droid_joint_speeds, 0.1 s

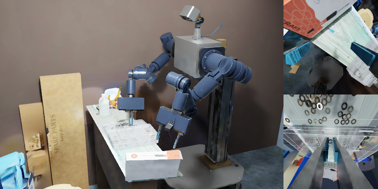R joints 154 -115 24 47 52 -72 -23, 457 57 75, 15 40 -91, -99 8 -13, 9. L joints -117 -120 84 -127 39 128 -13, 390 426 132, 30 -1 -95, 62 -75 20, 92. Camera 952 1616 860, -32 -88 -34, -94 34 0

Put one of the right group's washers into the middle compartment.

[-0.01, 0.02, 0.00, 0.04, -0.01, 0.00, 0.02, 0.94, 0.00, 0.00, 0.00, 0.00, 0.00, 0.00, 0.00, 0.00]
